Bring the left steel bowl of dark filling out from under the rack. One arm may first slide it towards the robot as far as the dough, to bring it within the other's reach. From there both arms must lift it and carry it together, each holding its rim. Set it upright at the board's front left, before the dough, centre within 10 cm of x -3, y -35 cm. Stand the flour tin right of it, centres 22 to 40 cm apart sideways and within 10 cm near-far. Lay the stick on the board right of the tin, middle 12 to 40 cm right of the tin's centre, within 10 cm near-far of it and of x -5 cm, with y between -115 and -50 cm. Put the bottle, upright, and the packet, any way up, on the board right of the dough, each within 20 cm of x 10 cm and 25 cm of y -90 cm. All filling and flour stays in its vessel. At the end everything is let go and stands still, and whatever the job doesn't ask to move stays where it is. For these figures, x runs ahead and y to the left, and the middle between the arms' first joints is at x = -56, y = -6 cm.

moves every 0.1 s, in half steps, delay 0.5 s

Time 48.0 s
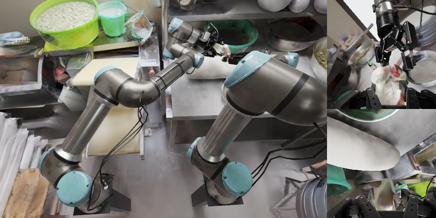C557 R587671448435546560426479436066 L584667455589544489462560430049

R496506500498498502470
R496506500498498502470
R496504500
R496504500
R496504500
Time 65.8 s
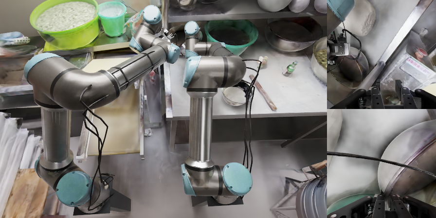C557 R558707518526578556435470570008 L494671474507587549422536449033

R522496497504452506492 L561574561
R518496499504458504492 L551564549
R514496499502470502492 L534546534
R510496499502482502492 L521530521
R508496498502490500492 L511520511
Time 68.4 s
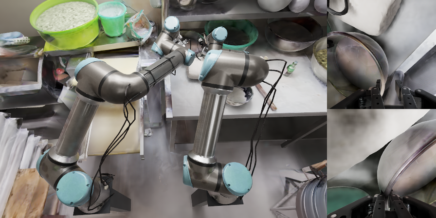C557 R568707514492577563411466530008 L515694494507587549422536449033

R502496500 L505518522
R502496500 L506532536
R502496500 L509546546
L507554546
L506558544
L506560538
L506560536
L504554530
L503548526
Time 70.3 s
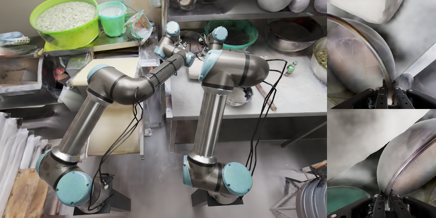C557 R568707513492577563411466530008 L517707505508587550422536449009

L500506500
L500506498
L500506498
L498506498
L498506498
L498506498
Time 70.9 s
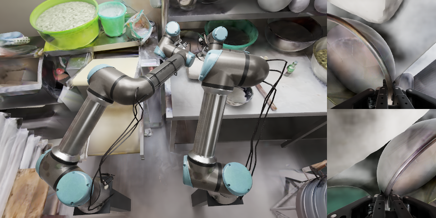C557 R568707513492577563411466530008 L517707506507586550422536449008

L498506498
L498506498
L498506498
L498506498
L498506498
L498506498
L498506498
L498506498
L498506498
L498506498
R500496498 L498500496
R498490496 L498494494
R498478494 L498482492
R498466494 L498470492
R500446492 L497448490
R500430492 L500426492
R501412488 L499406488
R503402484 L501392484
R502394472 L503384474
R504390464 L502380464
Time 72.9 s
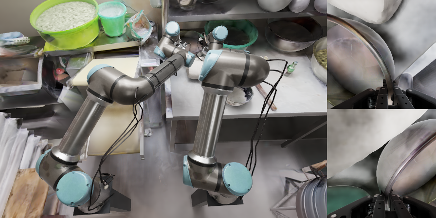C557 R568705513492577563411466530008 L517707505507587549422536449008

R503392446 L501382446
R500398432 L500388432
R499408414 L497398414
R498416400 L497406402
R496430386 L496420386
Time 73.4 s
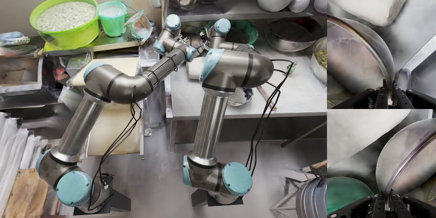C557 R568693511492577563411466530008 L517696503507587549422535449008

R495442374 L495432376
R495454364 L495444366
R496462356500502500492 L494452360502502500492
R496470350 L494460354
R497474344500504500492 L496464352502504500492
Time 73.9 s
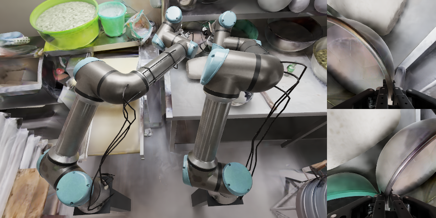C557 R568679500492577563411466530008 L517681492507587549422535449008

R497480342 L498470350
R499484340500506500492 L498474348502506498492
R501492340 L500482348
R501496340 L500486348
R503504342502504500492 L502494348502504498492
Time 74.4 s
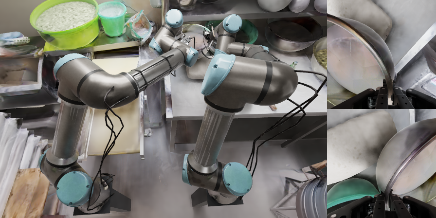C557 R567672480493577563411466531008 L516674472507587549421535449008

R503510344 L502500350500504498492
R504520346502504500492 L504510354500504498492
R504528350 L504518356500506498492
R504540356500506500492 L505530364
R504550362 L503538370
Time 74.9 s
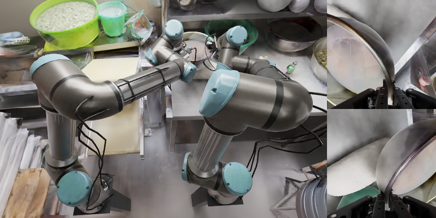C557 R567670456494578563412466533008 L516672450508587549420535451008

R505562374 L503550380
R504572384 L504560388502502500492
R504582400 L505572402
R503590412 L503580414
R502594428 L504586428
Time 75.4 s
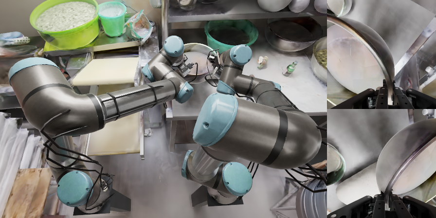C557 R568673433495577563413466535009 L517676428509587548419535453008

R503596440 L503588440
R502594456 L502586456
R502594466 L502586468
R501584478 L501578478
R501576484 L501570486
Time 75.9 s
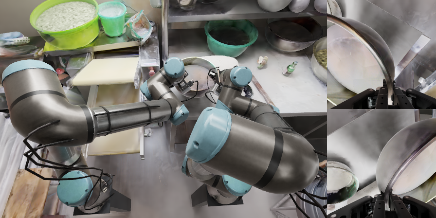C557 R569684416496577563413466536008 L517686412509587548418535454008

R499562490 L502558492
R500550494 L502546494
R500538496 L500532496
R500528498 L500522498
R500518498 L500512498
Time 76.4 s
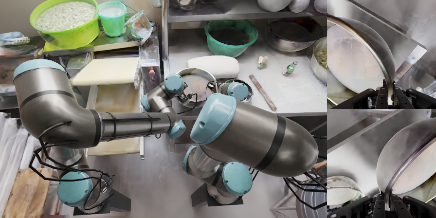C557 R569698410496577563413466536008 L518700405510587549418535454008

R500510498 L500506500
R500506498
R500504498
R500504498
hold
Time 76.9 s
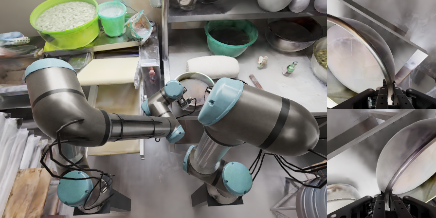C557 R569705409496577563413466536008 L517706404510587549418535454008

hold
hold
hold
R500500500500500500525 L500500498500502498525
R500500500500500500525 L502500500500502498525
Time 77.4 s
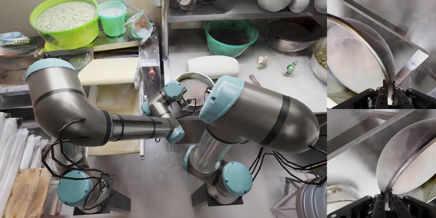C557 R569706409496577563413466536008 L518707404510587549419535454008

R500498500500500500525 L502498500500502500525
R500498500500500500525 L500498500500500500525
R500500500500500500512 L500498500500500500521
L500498500500500500505
hold
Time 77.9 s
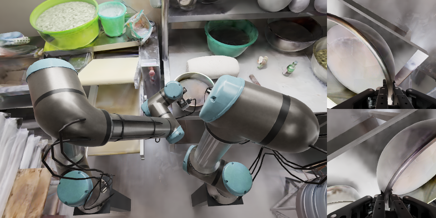C557 R569706408496577563413466536008 L518707404510587549419535454008

hold
hold
hold
hold
hold
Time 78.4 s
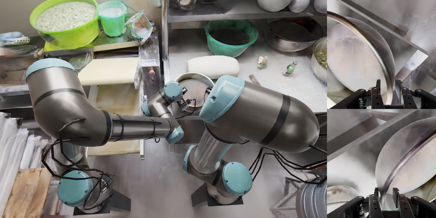C557 R569706408496577563413466536033 L517708404510587549418535454033

hold
R500490492 L500490494
R501480484 L497478488
R500462470 L497456478
R500446460 L494440468
R501420452 L492414462
R501400446 L490392459
R501388450 L490380461
R500382456 L492374466
R500392466 L495386474
R499404474 L495400480
R497432484 L497430488
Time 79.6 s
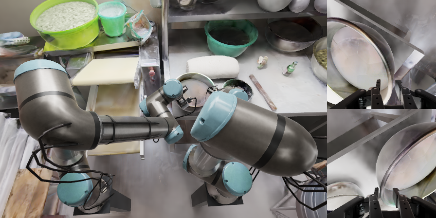C557 R570699404496577563413466536033 L517700401511587549418536454033

R497456490 L498456492
R498476494 L500476496
R498488498 L500488498
R500494498 L500494500
hold
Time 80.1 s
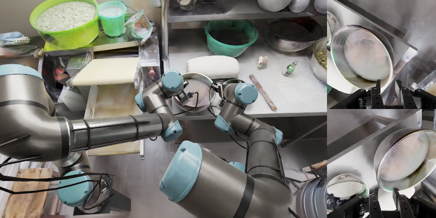C557 R570683398496577563413466536033 L516683396511587549418536454033

hold
hold
hold
hold
hold
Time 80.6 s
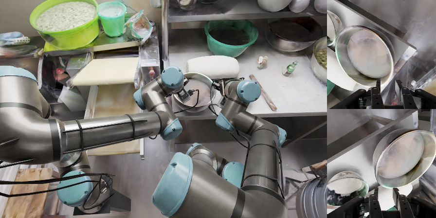C557 R570679397496577563413466536033 L516678396511587549418536454033

hold
hold
hold
hold
hold
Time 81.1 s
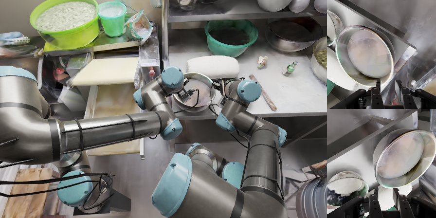C557 R570679397496577563413466536033 L516678396511587549418536454033

hold
hold
hold
hold
hold
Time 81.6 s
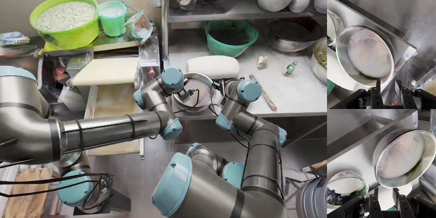C557 R570679397496577563413466536033 L516678396511587549418536455033

done
